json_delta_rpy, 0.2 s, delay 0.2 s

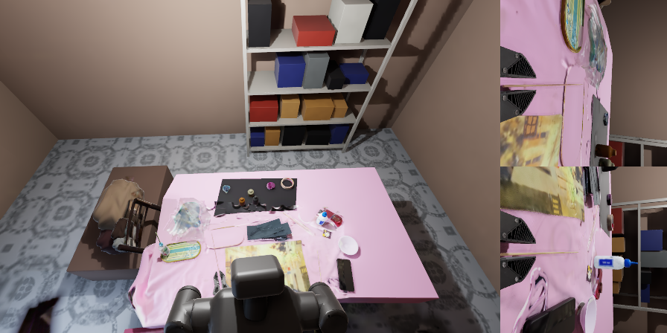R 117 -379 23, 97 -9 -23, -9 -100 0, 17. L 239 198 21, 94 24 -23, 25 -97 0, 16. Camera -64 6 1385, 62 -1 -78, -3 -100 -2

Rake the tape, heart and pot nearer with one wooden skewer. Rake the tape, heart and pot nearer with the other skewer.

{"right": {"position": {"x": 0.9, "y": 0.1, "z": -1.9}, "rotation": {"roll": -0.1, "pitch": -0.2, "yaw": 0.1}, "grip": 0.00}, "left": {"position": {"x": 0.2, "y": -0.8, "z": -1.4}, "grip": 0.00}}
